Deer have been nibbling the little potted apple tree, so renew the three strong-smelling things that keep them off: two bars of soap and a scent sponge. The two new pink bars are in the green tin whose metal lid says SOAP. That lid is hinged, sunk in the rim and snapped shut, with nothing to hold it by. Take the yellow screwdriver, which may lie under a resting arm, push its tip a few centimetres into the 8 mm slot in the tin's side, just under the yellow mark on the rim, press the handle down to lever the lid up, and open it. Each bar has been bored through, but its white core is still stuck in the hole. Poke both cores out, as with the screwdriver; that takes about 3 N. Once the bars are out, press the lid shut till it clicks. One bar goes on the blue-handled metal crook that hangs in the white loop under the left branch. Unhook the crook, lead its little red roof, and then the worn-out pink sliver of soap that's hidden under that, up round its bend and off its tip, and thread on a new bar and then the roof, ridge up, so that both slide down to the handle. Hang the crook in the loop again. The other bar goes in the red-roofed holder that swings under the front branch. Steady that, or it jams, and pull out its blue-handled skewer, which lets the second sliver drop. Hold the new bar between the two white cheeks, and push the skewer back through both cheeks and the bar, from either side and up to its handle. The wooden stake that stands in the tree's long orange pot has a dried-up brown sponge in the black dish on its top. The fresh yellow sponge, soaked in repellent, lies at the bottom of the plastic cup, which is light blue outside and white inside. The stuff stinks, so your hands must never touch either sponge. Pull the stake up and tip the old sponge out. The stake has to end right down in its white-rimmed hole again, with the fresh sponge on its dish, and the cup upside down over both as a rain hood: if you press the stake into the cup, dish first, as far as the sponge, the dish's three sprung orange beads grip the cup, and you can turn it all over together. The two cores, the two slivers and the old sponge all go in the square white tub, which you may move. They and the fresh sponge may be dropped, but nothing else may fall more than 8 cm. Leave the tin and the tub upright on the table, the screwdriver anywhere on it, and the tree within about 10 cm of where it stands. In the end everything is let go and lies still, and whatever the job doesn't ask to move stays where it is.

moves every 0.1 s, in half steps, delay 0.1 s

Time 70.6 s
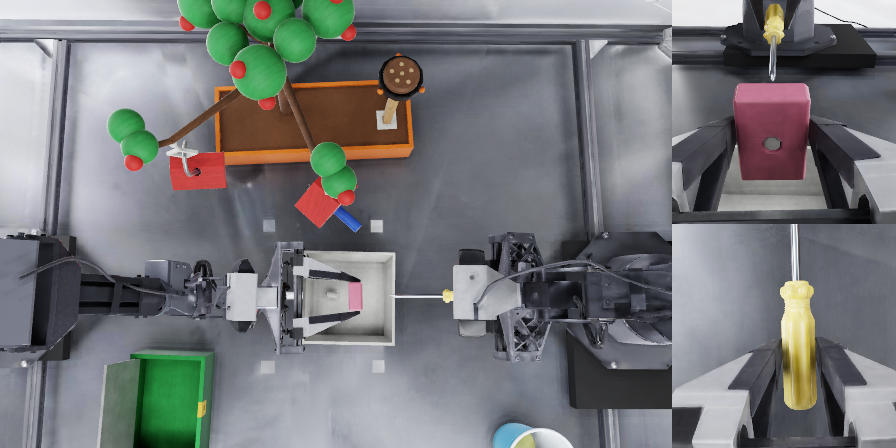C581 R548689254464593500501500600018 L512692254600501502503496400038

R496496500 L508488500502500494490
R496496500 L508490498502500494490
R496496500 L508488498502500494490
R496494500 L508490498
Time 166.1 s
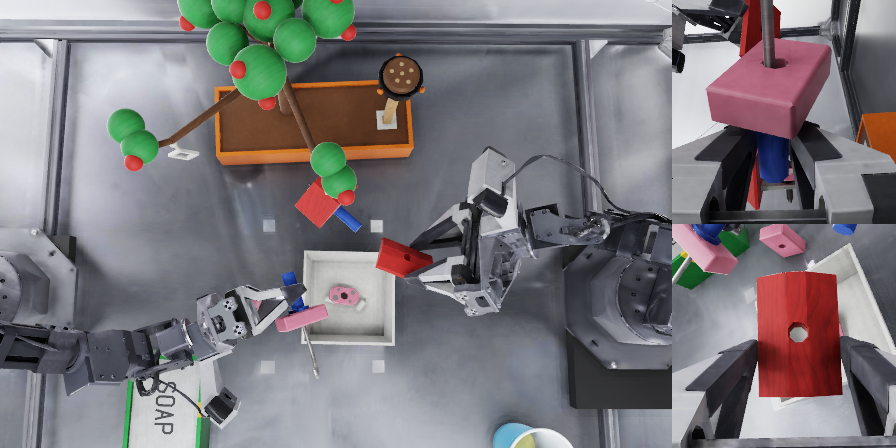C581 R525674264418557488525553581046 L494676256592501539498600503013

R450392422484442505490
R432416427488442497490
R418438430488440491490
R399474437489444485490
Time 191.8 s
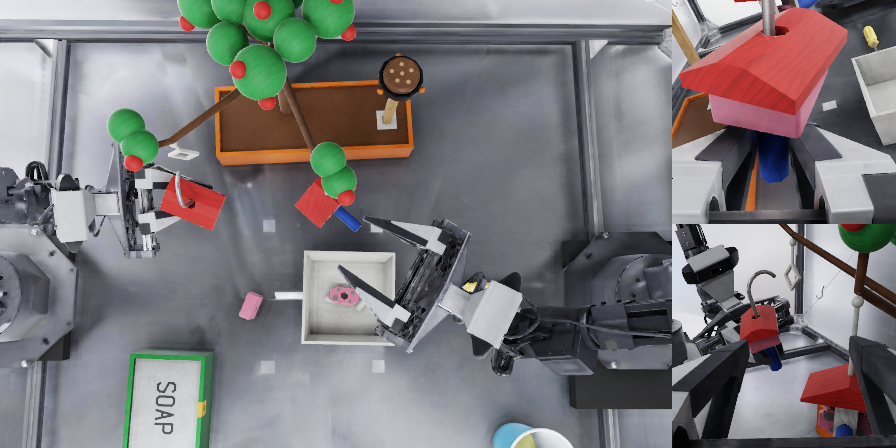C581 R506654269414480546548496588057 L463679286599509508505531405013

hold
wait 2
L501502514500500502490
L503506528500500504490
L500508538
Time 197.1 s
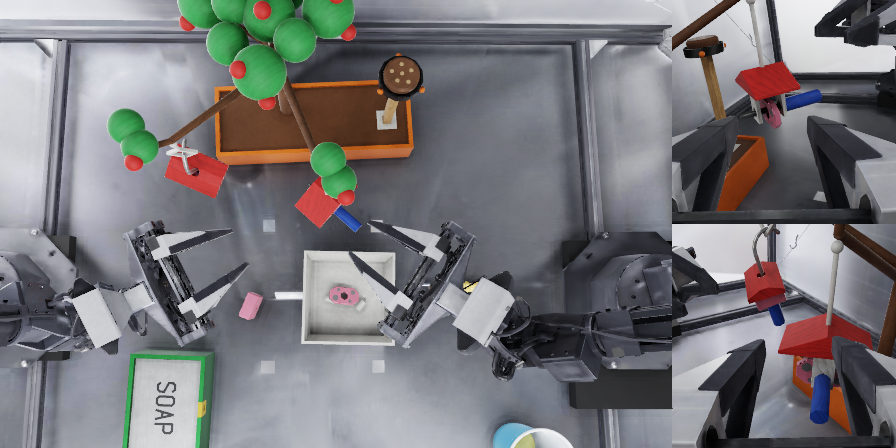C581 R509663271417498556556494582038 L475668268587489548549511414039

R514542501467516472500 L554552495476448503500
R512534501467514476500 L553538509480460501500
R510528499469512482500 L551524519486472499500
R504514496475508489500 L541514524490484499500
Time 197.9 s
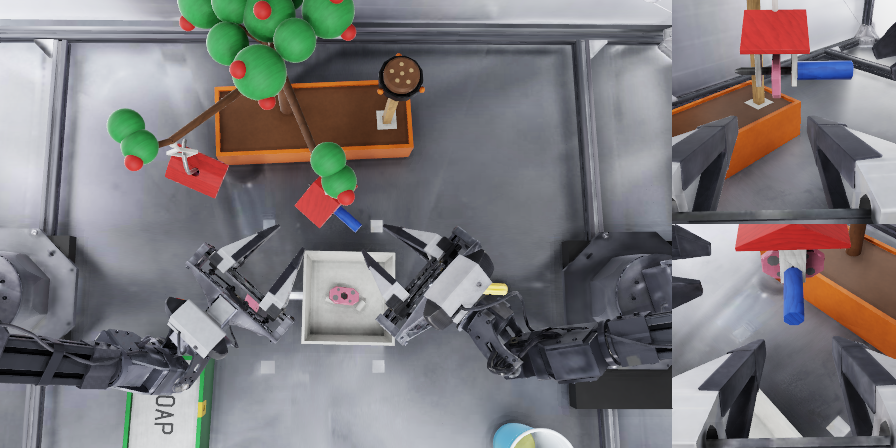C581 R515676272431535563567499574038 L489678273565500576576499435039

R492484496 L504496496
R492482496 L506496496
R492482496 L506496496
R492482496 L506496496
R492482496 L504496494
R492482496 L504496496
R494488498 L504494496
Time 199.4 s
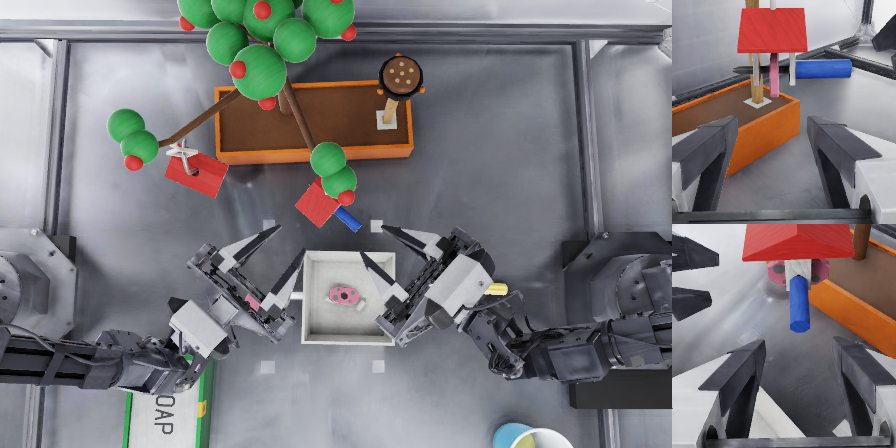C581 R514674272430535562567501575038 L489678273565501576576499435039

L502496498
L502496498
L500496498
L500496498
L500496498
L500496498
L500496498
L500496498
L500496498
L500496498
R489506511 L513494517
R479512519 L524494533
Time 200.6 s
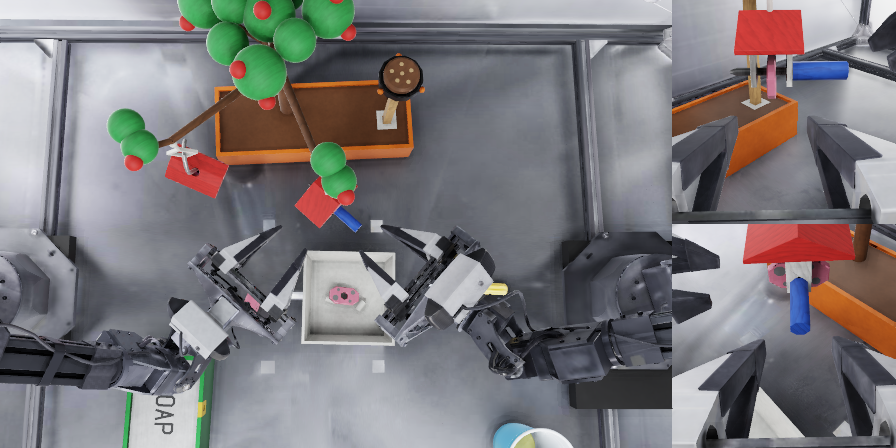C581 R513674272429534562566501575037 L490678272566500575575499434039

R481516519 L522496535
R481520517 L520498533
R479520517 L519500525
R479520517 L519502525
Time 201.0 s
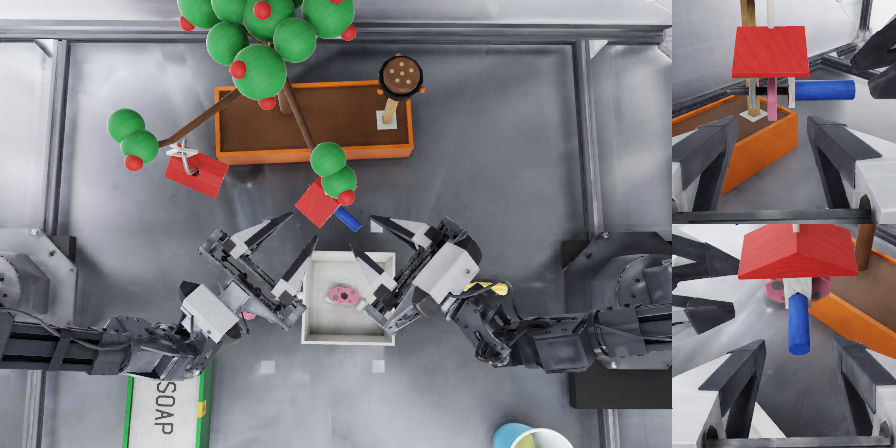C581 R511675275429534562566501575037 L493677277566500575575498434039

R487516513 L513506517
R488516509 L509510514
R488516507 L511510511
R489516511500502500500 L511510515
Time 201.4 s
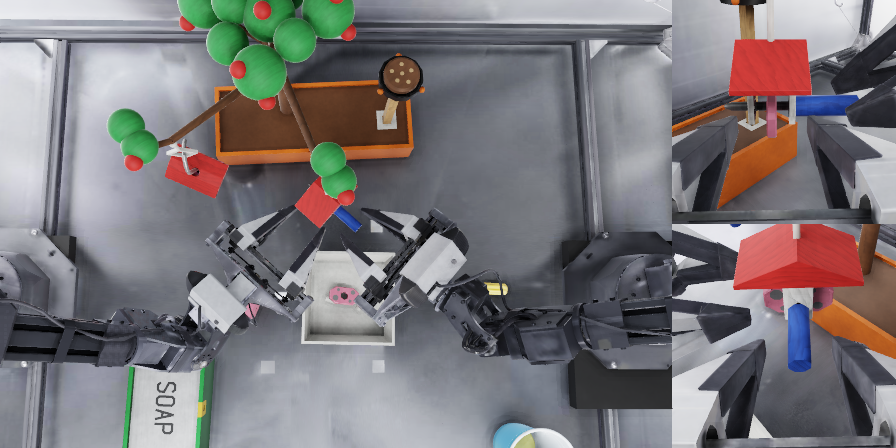C581 R508676278429534562566501575037 L495676279566500575575498434039

R489514511 L511510517
R489514511 L511510515
R490514508 L509510514
R496512504 L506510510
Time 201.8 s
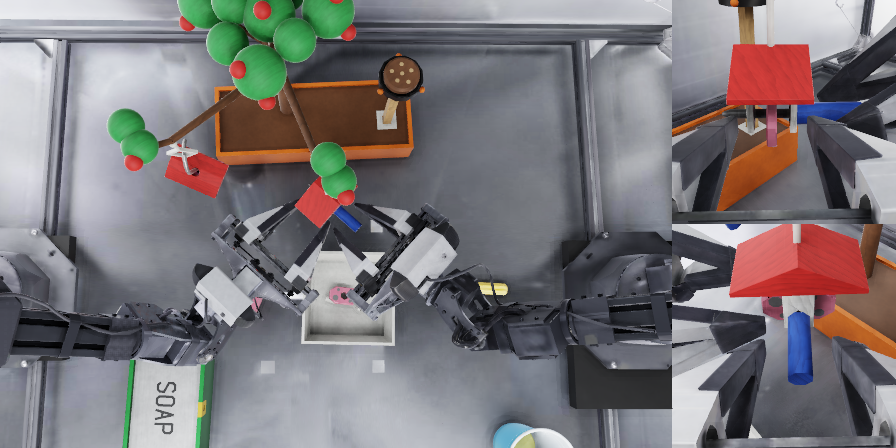C581 R506678280429533563567501575037 L497676281566500575575498434039

R498508502 L504510508
R498506500 L502508506
R500506498 L502510504
R500508498 L502510504
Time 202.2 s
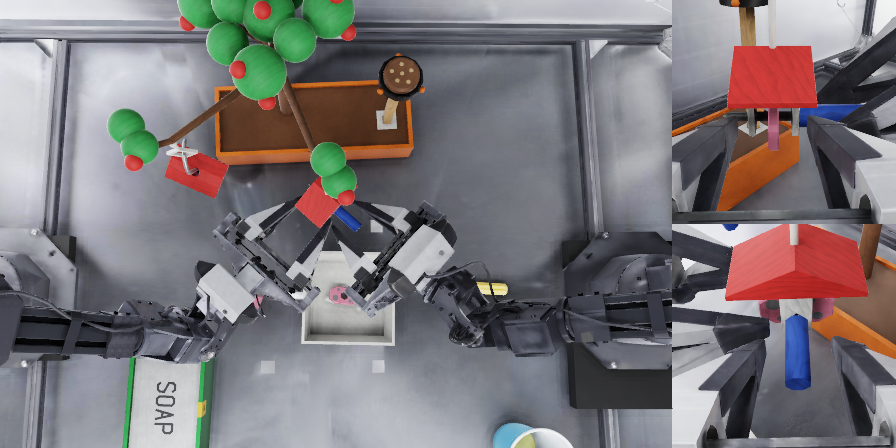C581 R505678281430533563567501574037 L497676282566500575575498434039

R500508498 L502510504
R498506496 L502510502
R500508498 L502510504
R500508498 L502510504
R500508498 L502510504
R500508498 L502510504
R498506498 L502510504
R500508498 L502506502
R500506498
R500506498
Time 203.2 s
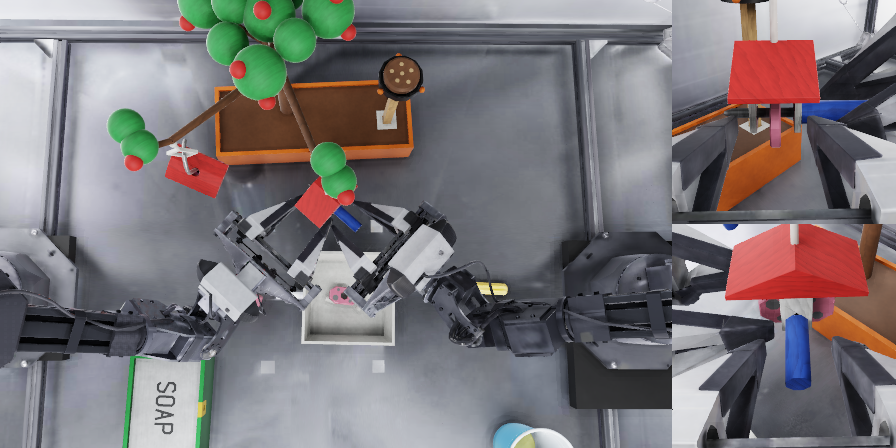C581 R505678281430533563567501574037 L497677283565500576576499435039

R500506498
R500508498500500500469 L502500498498500500461
R500506498500500500469 L502500498498500500461
R500504498500500500483 L500500498500500500475
R502502498500500500494 L498502500500500500495
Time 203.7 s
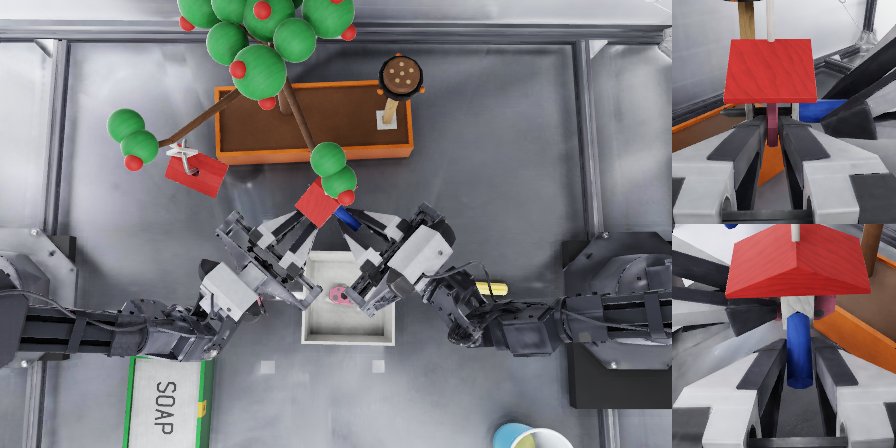C581 R505679280430533563567501574013 L498677283565501576576498435005

R502504500500500500494 L498500500500500500495
R502504500500500498494 L498500500500500500495
R502504498
hold
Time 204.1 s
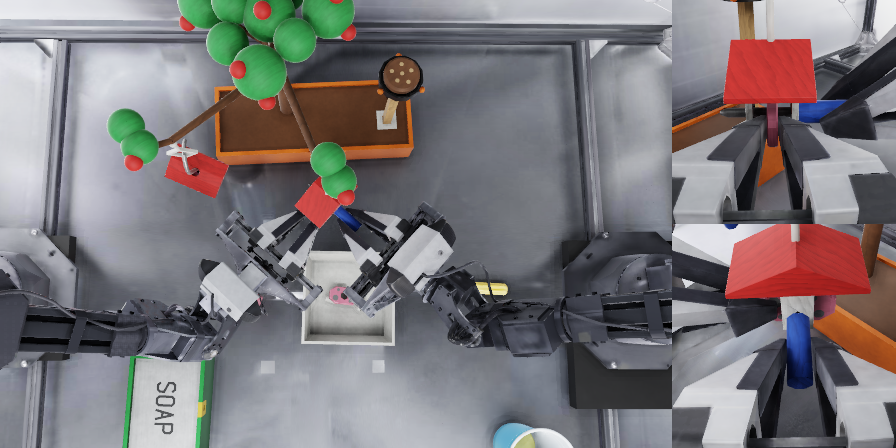C581 R505679280430533563567501574013 L498677282566501576576498434005

hold
hold
hold
hold
hold
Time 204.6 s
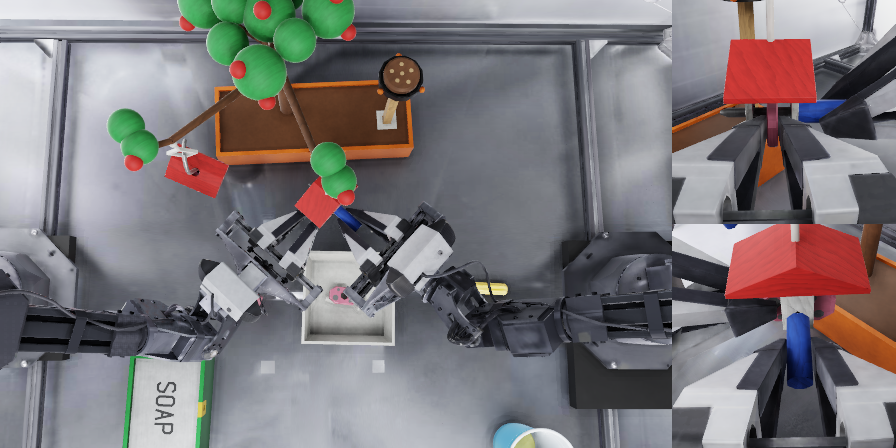C581 R505679281430533563567501574013 L498677282566501576576498434005

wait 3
R502498500 L492498504
R502494498 L486494509
R502490498 L481490513
R502486498 L479490517
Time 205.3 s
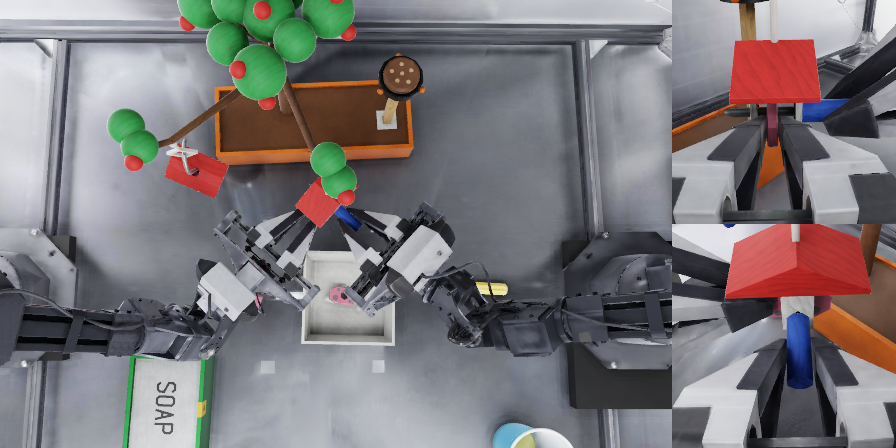C581 R505679281430534563567500574013 L497677283566500575575499434005

R502488498 L485492513
R500488500 L492492508
R508490496 L494494506
R514492491 L496494508
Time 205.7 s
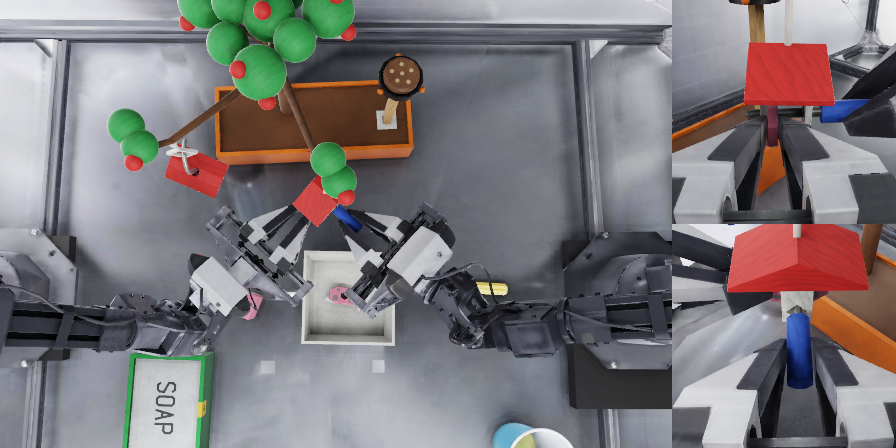C581 R505678280430534563567500575013 L495676284566501575575499434005

R519492487 L496496506
R523492485 L496496506
R527494481 L496496504
R531492478 L496496504
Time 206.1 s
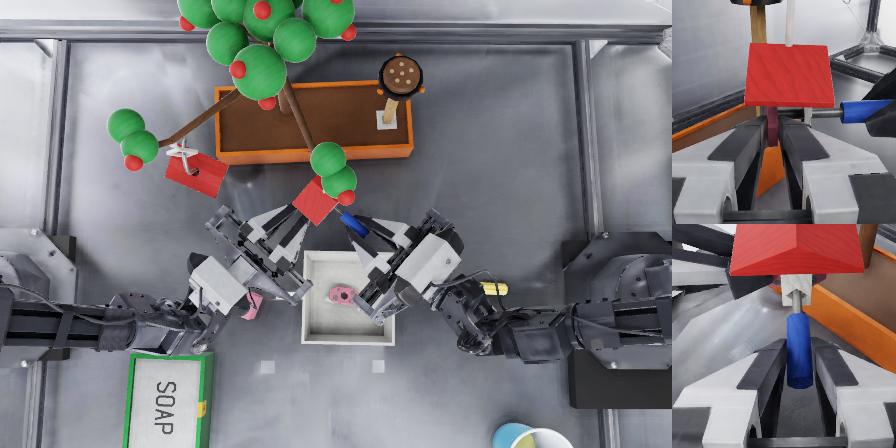C581 R507678278430535563567500574013 L495676284566501575575499434005

R531492474 L498496504
R529492475 L498496504
R525494479 L498496504
R517494487 L498498504
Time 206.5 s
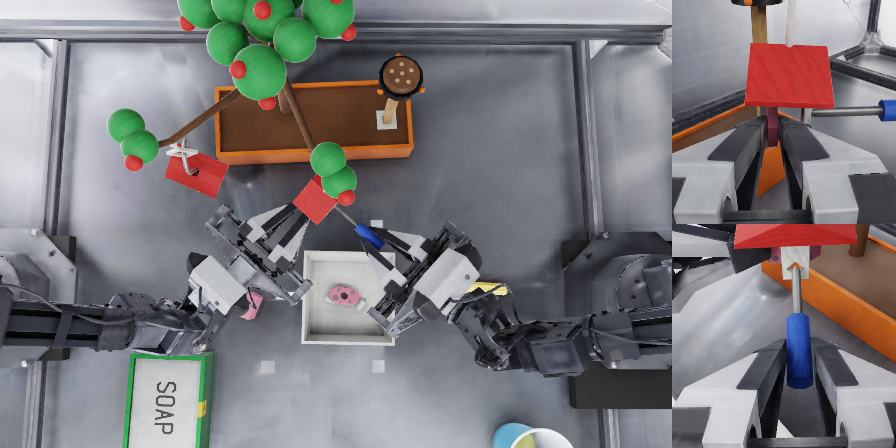C581 R513678274430535563567499574013 L495676284566501575575499434005

R513494489 L498498504
R513494489 L498498504
R515494487 L498498504
R515496487 L498498504
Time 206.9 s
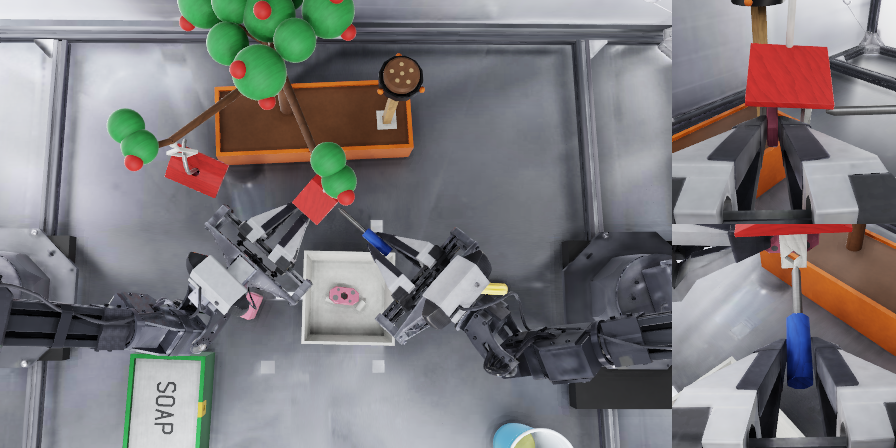C581 R515678273431535563567499574013 L495676284566501575575499434005

R515496485
R511496489
R508496494
R506494498
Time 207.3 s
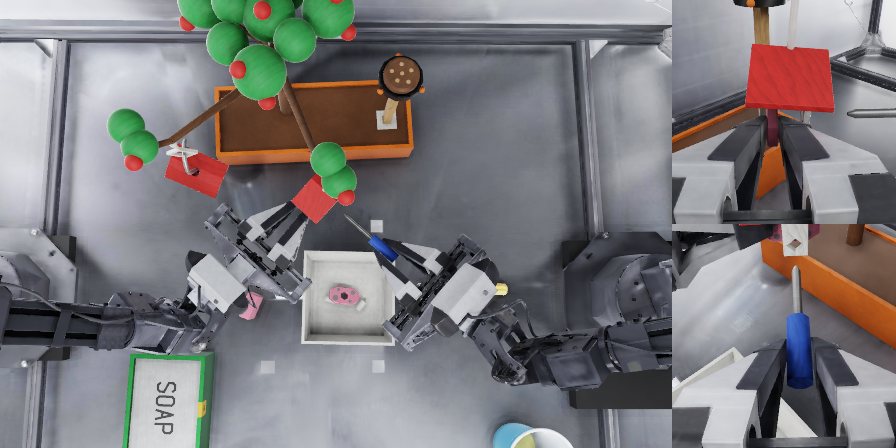C581 R517678271430534563567499574013 L495676285566500575575498434005

R504494498
R504496498
R502496496
R502496496
R502496496
R502496498
R502496498
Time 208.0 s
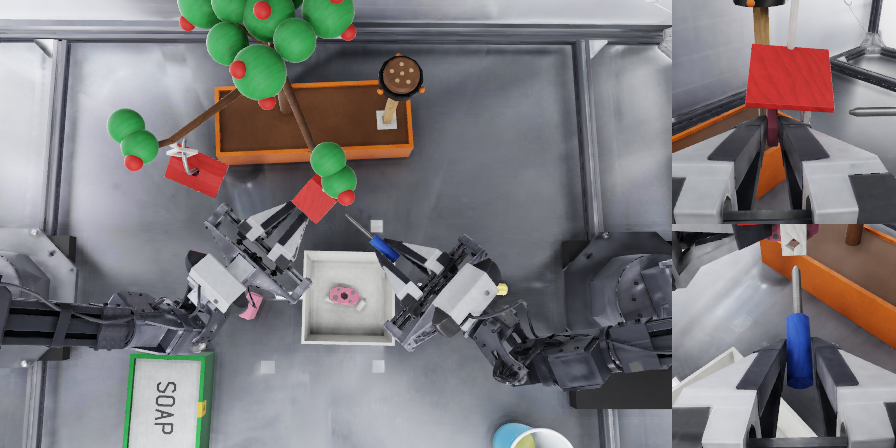C581 R517678271430534563567500574013 L495676285566501575575498434005

R502496498
R502496498
R502496498
R502496498
R502496500 L505500490
L509502480
L496500456
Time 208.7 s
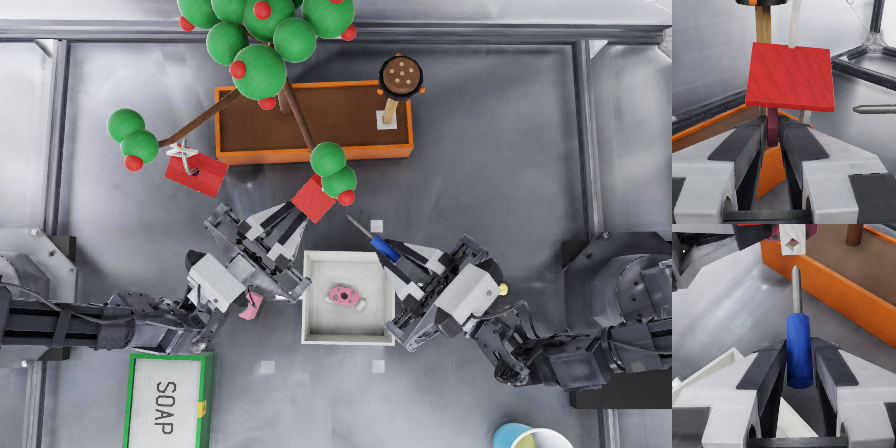C581 R517678270430534563567500574013 L494676285565501576576498435005

L481500437
L480510423500512502495
L482520419500520506495
L512534427495534510495
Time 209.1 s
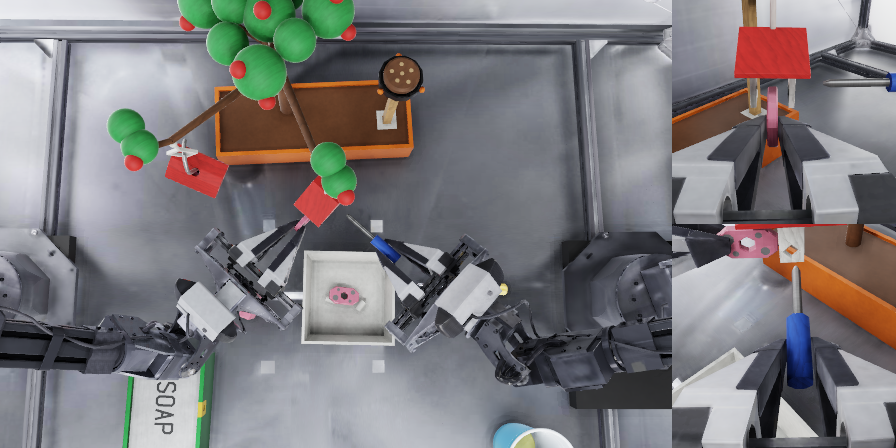C581 R517678270430534563567500574013 L492677275567502574574499433005

L539546434491548514495
L555556439489554519495
L559562441489554521495
L557562445491548520495
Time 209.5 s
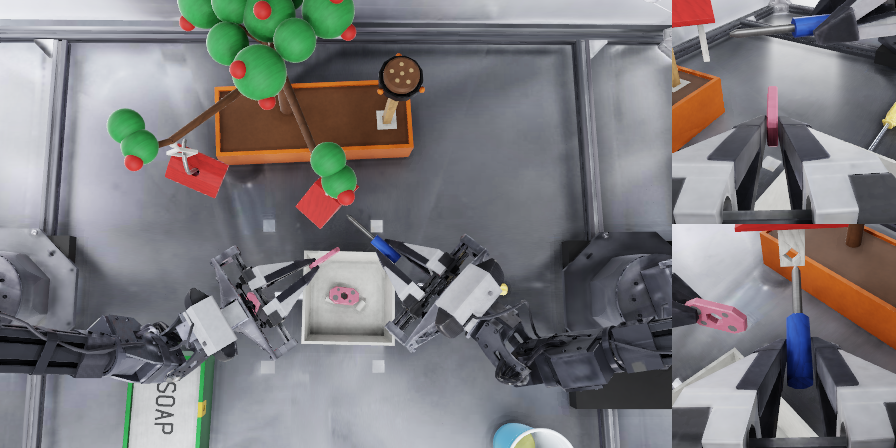C581 R517678270430534563567500574013 L497683265583509556556499417005

L553564449491542522495
L544544460495532516495
L535532470497522510495
L521518483498512504495
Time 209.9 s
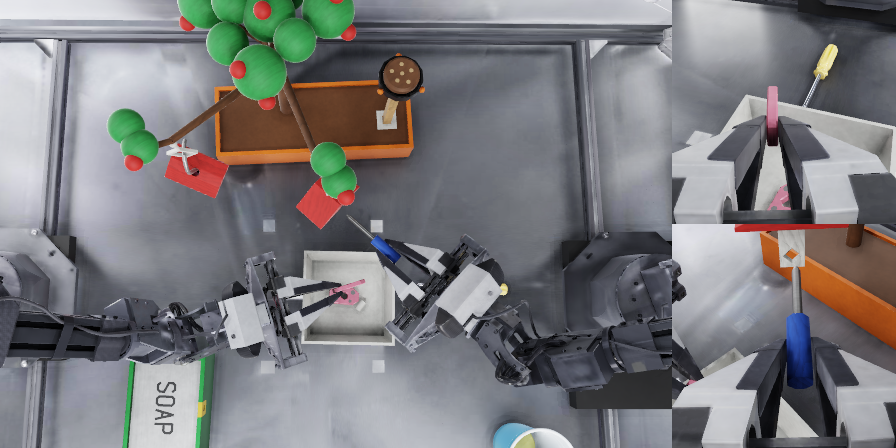C581 R517678270430534563567500574013 L506693256592523530532498405005

L513510489500506502495
L510506495
L510504497
L508504498
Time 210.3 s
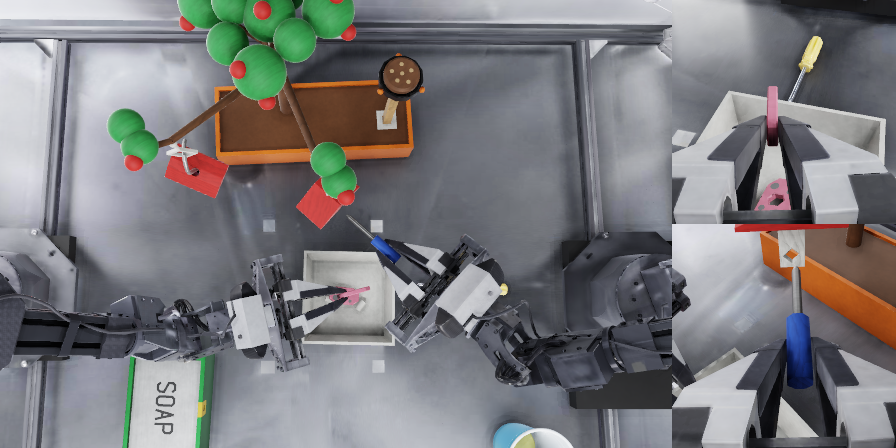C581 R517678270430534563567500574013 L507694255593525527528498404005

L508504498
L508502500
L508504498
L508502500
L508504500
L508504500
L508504498
L508504498
L508504498
L508504498
L508504498500500500535
L504502498498500500535
L502500498498500500526
L502502498500500500507
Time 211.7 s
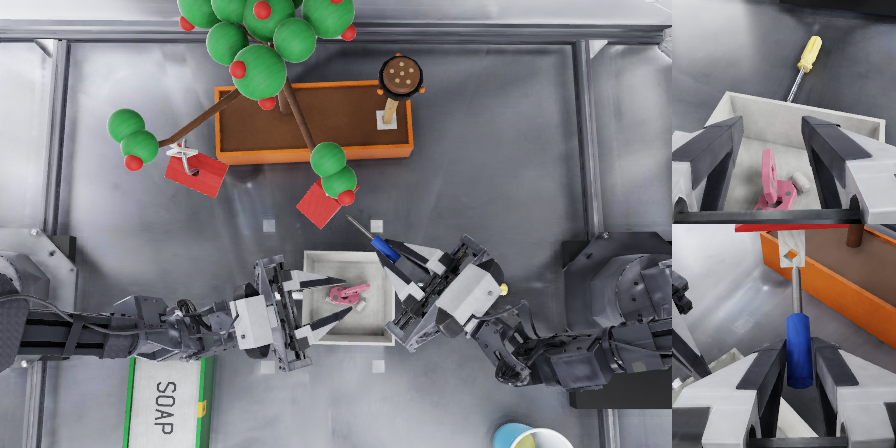C581 R517678270430534563567500574013 L508694254593525527528498404035

hold
hold
hold
hold
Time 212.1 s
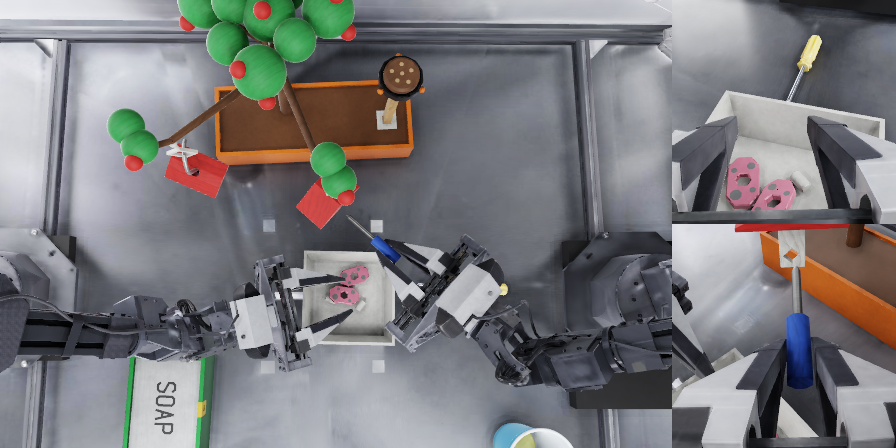C581 R517678270430534563567500574013 L508694254593525527528498404039

hold
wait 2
L488496499480502509500
L476494495459504516500
L464486498449502523500
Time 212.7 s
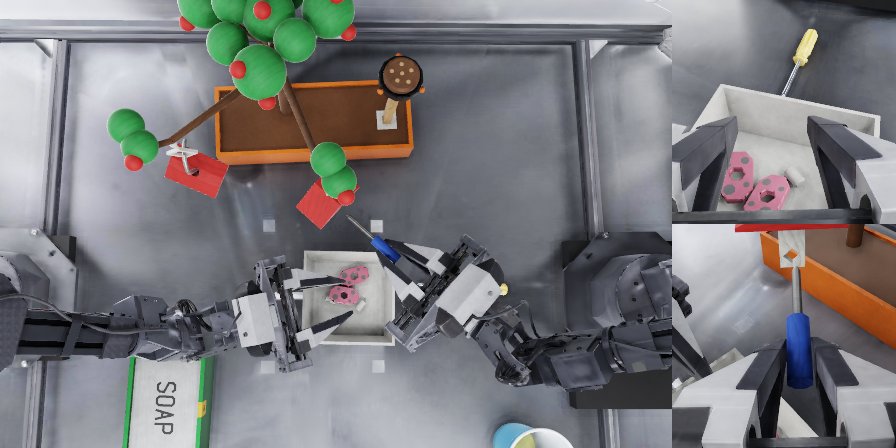C581 R517678270430534563567500574013 L508695253593529524527492404039

L456486502447500527500
L452488500449498531500
L450490501452496532500
L448492499454494536500
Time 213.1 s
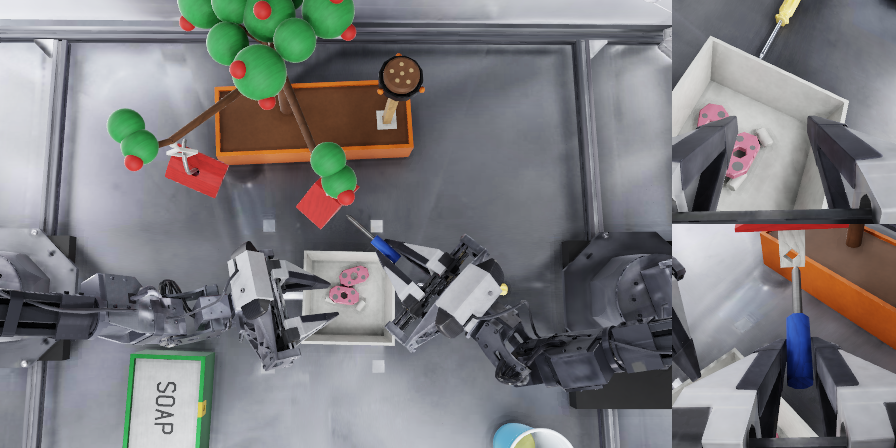C581 R517678270430534563567500574013 L502692253587549511531464412039

L446492499456492538500
L448488499460488540500
L454482498462486542500
L454480498468482544500
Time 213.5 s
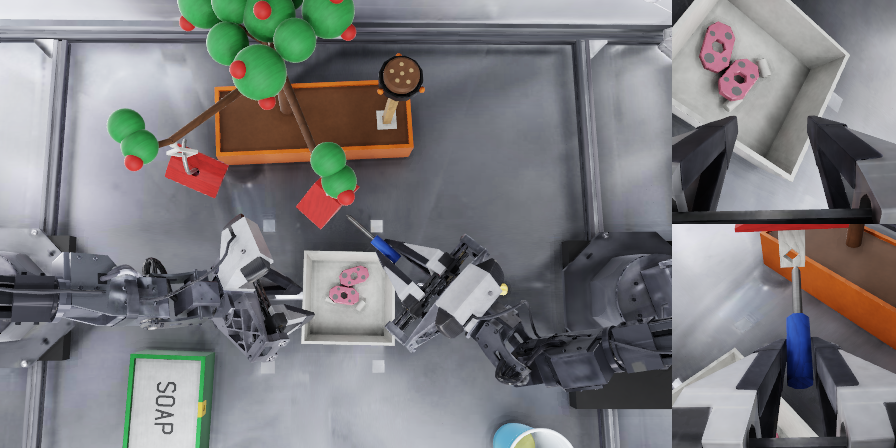C581 R517678270430534563567500574013 L493692252572570499547450427039

L456480500472480547500
L456478500480480549500
L454478502485478551500
L454478504491476551500
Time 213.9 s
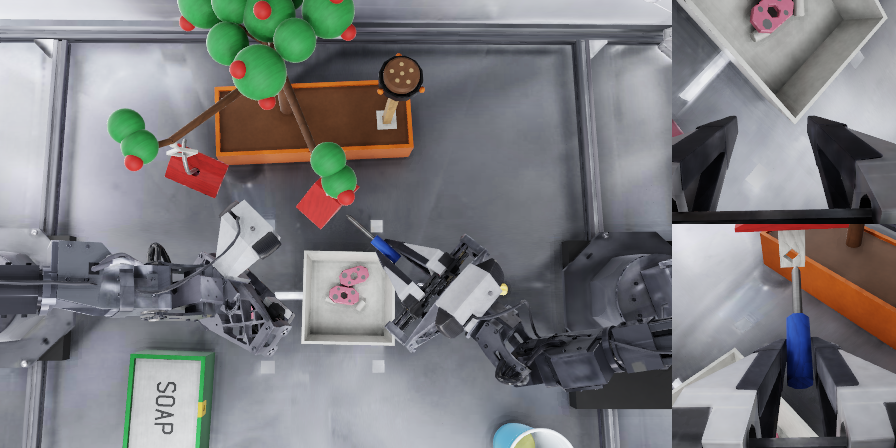C581 R517678270430534563567500574013 L485691251549587492570456444039

L456480504497476552500
L458484502503476554500
L458488498507476556500
L466512496508482544500
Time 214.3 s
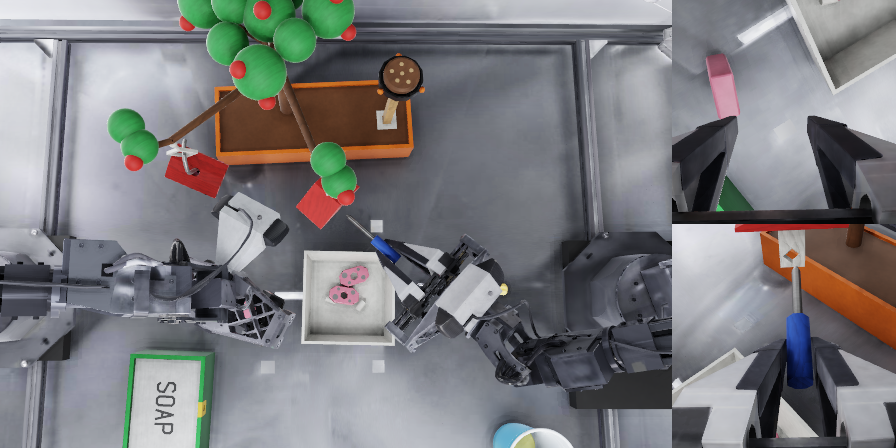C581 R517678270430534563567500574013 L478688251524597494587476457039

L474536497508488532500
L484538501505492520500
L490530501505494514500
L494514500502496508500
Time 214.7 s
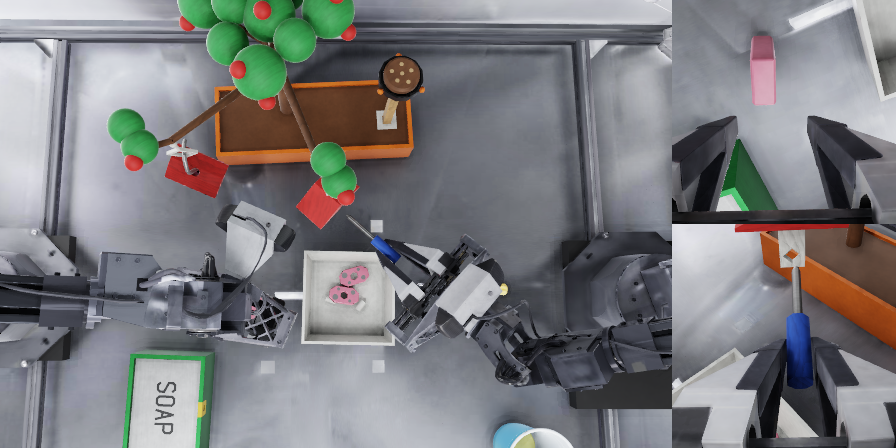C581 R517678270430534563567500574013 L473693251503600498594497466039

L498506498
hold
hold
hold
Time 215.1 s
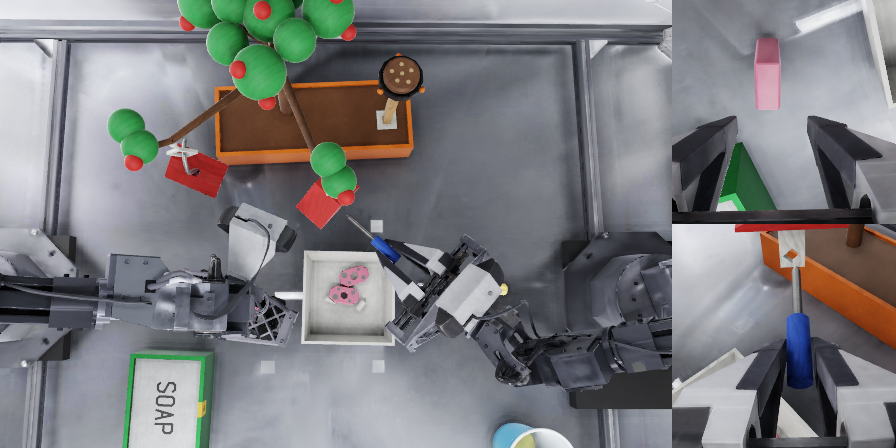C581 R517678270430534563567500574013 L473694251501600499594499467039

hold
hold
hold
hold
L498520500
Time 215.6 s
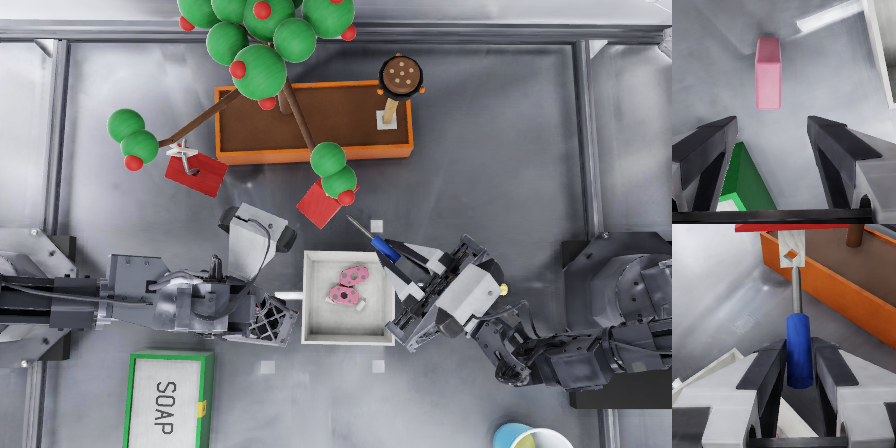C581 R517678270430534563567500574013 L473694251500600499594499467039

L498540500500502500500
L494554500
L488554503
L488546503
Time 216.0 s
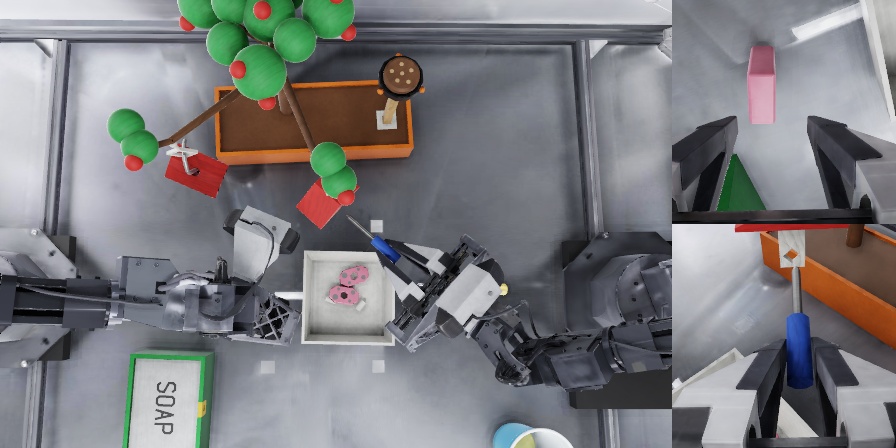C581 R517678270430534563567500574013 L474699251501600499594498467039

L488532503
L488526503
L488524503500502504500
L486526503
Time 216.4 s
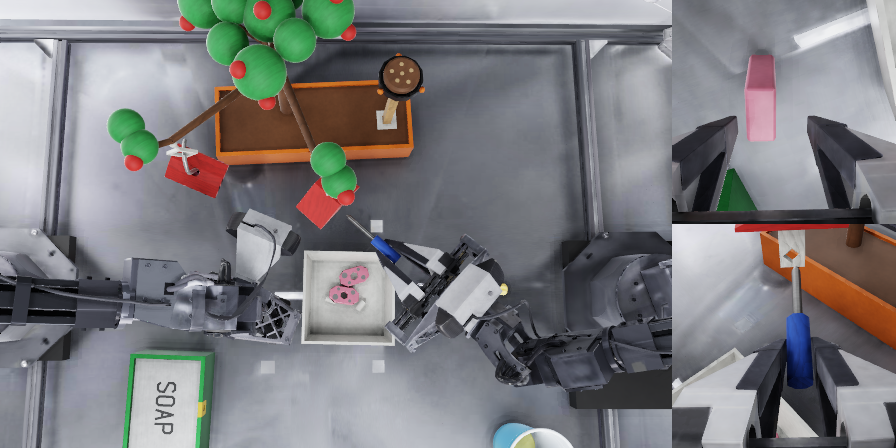C581 R517678270430534563567500574013 L474704250501600499594498467039

L486526503
L488526503
L488526503
L486522505
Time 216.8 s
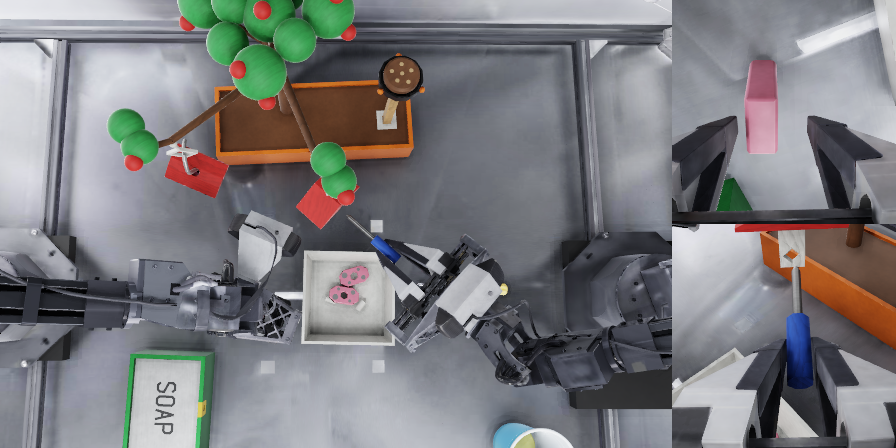C581 R517678270430534563567500574013 L474707250501600499594499467039

L486514505
L488510503
L488508503
L488508503
L488508503
L488508503
L488508503
L488508503
L488508503
